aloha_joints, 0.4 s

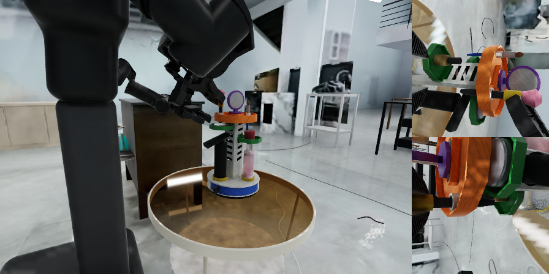R joints -38 -34 67 -130 99 -27 79, 413 9 347, 79 20 -57, -25 97 0, 19. L joints -22 48 -44 -71 39 -22 -58, 433 161 251, 19 -95 -26, -98 -20 0, 34. Camera -2 -698 377, 44 87 -21, 89 -45 1
[-0.376, 0.837, -0.775, -1.239, 0.676, -0.380, -1.019, 0.36, -0.672, -0.599, 1.164, -2.264, 1.728, -0.474, 1.372, 0.21]

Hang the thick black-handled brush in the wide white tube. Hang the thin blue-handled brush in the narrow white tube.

[-0.376, 0.837, -0.775, -1.239, 0.676, -0.380, -1.019, 0.36, -0.652, -0.603, 1.181, -2.241, 1.766, -0.457, 1.342, 0.06]
